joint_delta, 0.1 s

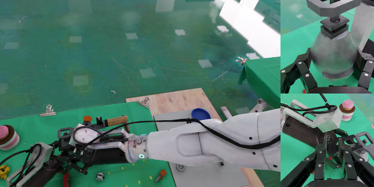R joints 100 -61 -129 73 39 -23 -56, 460 99 230, 28 83 -49, 95 -31 2, 23. L joints -64 61 116 -46 99 -42 -90, 553 106 101, 76 -50 -42, -55 -84 0, 80. Camera 220 -48 763, 63 -19 -75, -20 -98 7

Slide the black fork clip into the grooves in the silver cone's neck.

R498498499499499499500486 L493484490463486512528486
